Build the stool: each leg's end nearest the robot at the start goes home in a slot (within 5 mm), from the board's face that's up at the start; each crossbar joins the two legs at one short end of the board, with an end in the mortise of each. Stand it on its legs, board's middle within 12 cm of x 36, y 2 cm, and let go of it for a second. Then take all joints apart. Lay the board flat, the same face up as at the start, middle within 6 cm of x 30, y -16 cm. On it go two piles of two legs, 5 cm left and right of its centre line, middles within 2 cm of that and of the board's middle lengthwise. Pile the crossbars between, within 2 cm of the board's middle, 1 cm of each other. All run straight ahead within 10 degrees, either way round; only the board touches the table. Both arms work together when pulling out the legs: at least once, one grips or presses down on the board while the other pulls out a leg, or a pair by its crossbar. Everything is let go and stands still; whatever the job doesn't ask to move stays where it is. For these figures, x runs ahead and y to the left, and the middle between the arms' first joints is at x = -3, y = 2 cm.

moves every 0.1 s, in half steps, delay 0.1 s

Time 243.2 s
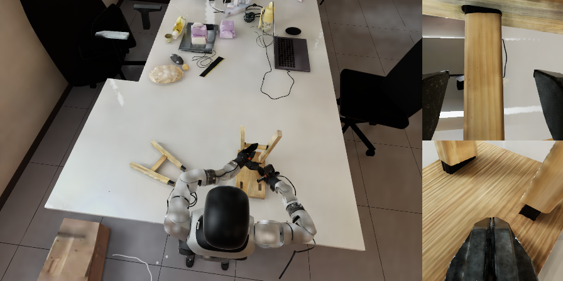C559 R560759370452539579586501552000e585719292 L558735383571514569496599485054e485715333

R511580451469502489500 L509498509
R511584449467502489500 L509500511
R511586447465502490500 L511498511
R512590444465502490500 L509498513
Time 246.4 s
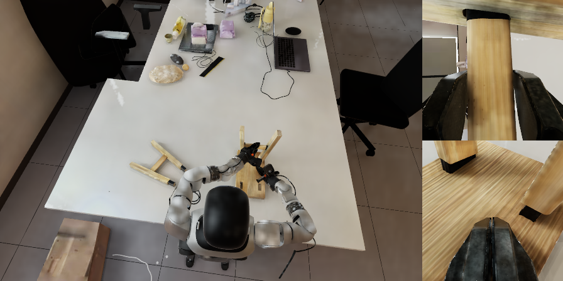C559 R559759370451539578585500553000e585719293 L560734386570522568491597478026e488711334

R516592442463504490500 L512422515513500489490
R516592442463504490500 L509426513515500486490
R516592442463504490500 L509428513516500484490
R516592442463504490500 L511430511518500482490
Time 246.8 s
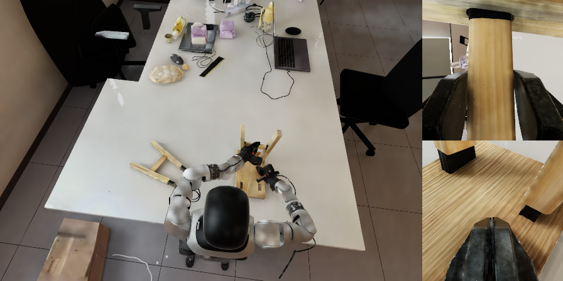C559 R559759370451539578585500553000e585719293 L560733386569526567488596475026e488710335

R516592442463504490500 L513430511518500484490
R516592442463504490500 L513432511518500484490
R516592442463504490500 L513432511518502484490
R516592440463504490500 L511436509516502484490
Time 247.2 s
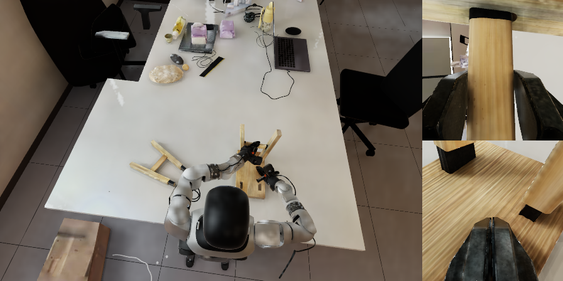C559 R559759371451539578585500553000e585719293 L560732386569526568488596475026e488709335

R514592440463504490500 L511440507516502484490
R514594436463502490500 L511448505515500486490
R513600434459502490500 L509458505513500489490
R511604431457500490500 L506466503511500491490
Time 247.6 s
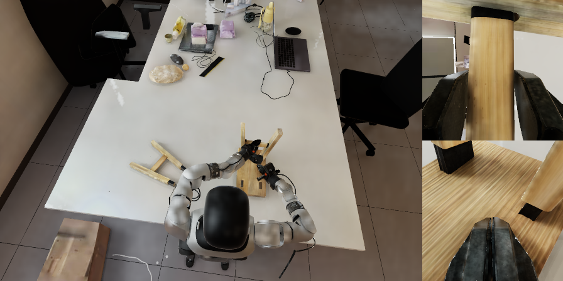C559 R560757372454537581586497551000e585719293 L561729387570523568491597477026e488708335

R509608427457500490500 L504472502511500493490
R509608427455500493500 L504476502509500493490
R508608425455500493500 L502480502509500493490
R502616419455500495500e496512480 L494592497471500529490
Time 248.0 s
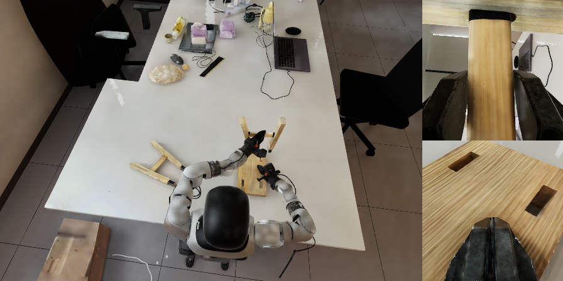C559 R561759372454540579586498551000e585719293 L563709388572493569510599499025e489707336

R505598431461500494500 L482636500459498534490
R505594435461500492500 L486596499470498525490
R505592435461500492500 L494566497478500518490
R505592435461500492500 L496544496485500514490
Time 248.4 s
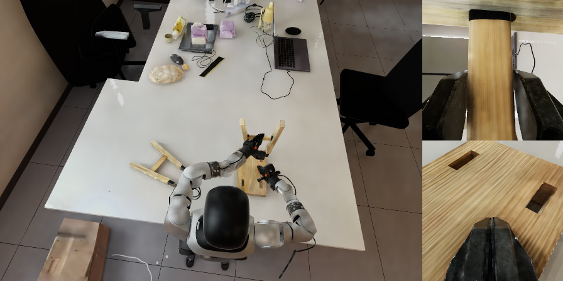C559 R561759371454539580586498551000e585719293 L562719388572506569502599490025e488707335

R506592437461500492500 L498530498489500511490
R506592437461500492500 L500518496493502507490
R506592437463500494500 L500510498496500504490
R506592437463500494500 L502504498
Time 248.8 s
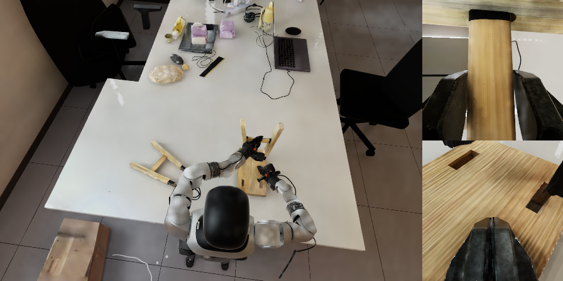C559 R561759371454539580586498550000e586719293 L562723388571513569497599485025e488708335

R505592435463500494500
R505592435461500492500
R506592437461500492500
R506592437461500492500
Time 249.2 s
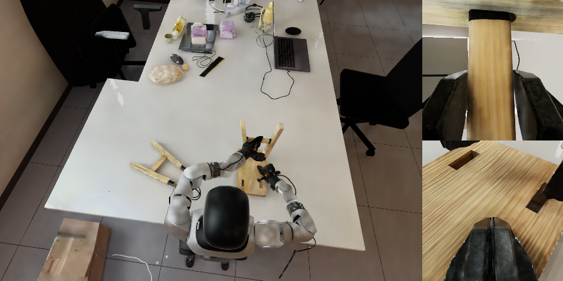C559 R561759371454539580586498551000e586719293 L562723388571514569496599484025e488708335

R506592437463500494500
R505592435463500494500
R505564449471500495500
R504538463479500496500
R504512476486500497500
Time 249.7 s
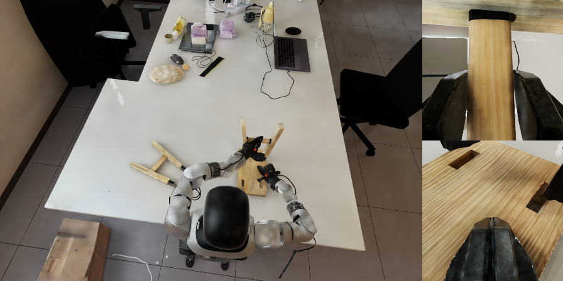C559 R561759371454540579586498551000e586718292 L562723388571514569496599484025e488708335

R506486481492500501500 L492498499
R510466481496500500500 L487498495
R511448489502500502500 L483498494
R504424502511494505500 L473496493
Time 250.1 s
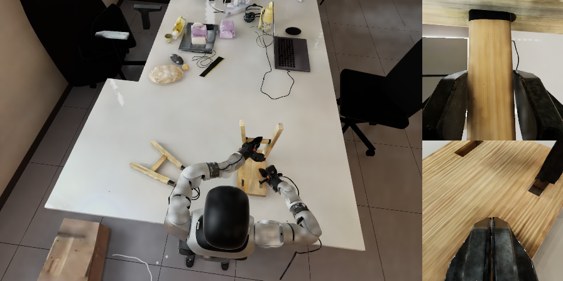C559 R562757367454545577586500551000e588715290 L561723387571514569496599484025e487708336

R502420502509492507500 L465494492
R502422500509490507500 L463494488
R495418509511486509500 L462492484
R491418515511484511500 L458490482
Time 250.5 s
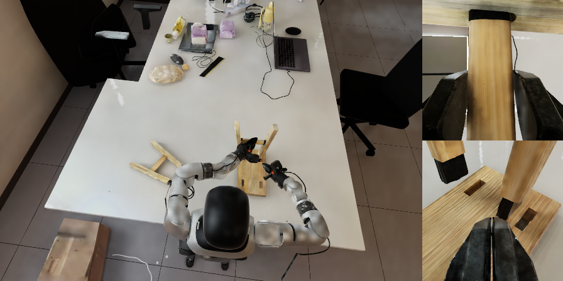C559 R563743368449538577583500555000e591708289 L555723385571514569496599484025e480708336

R492416521513482511500 L456490482
R499450512507490505500 L476490484
R492456517507492505500 L466490483
R480450524507490505500 L452488479
